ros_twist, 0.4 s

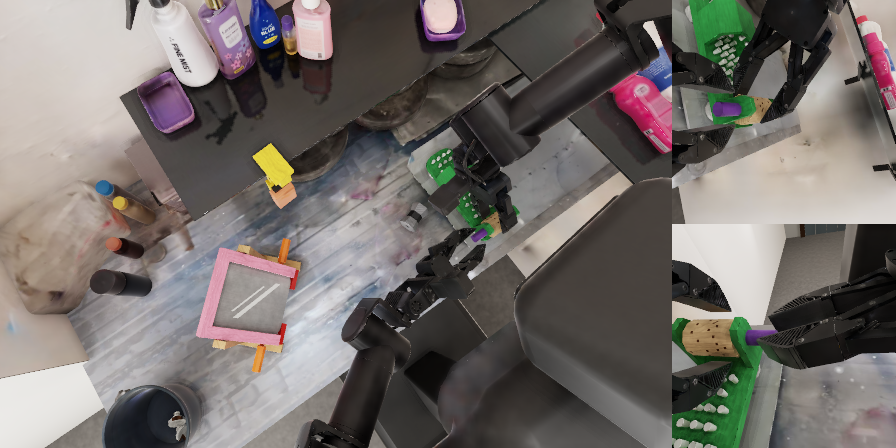R 146 -269 72, -58 -13 -80, 81 1 -59, 59. L 141 -199 72, 9 -95 -31, -97 0 -26, 38. Camera 188 155 950, 18 -12 -98, -56 -83 0

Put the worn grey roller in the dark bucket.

right_twist: {linear: {x: 0.037, y: 0.009, z: 0.069}, angular: {x: 0.00, y: 0.00, z: 0.00}}
right_gripper: {position: 0.064}
left_twist: {linear: {x: -0.005, y: 0.061, z: 0.068}, angular: {x: -0.01, y: -0.01, z: 0.00}}
left_gripper: {position: 0.067}
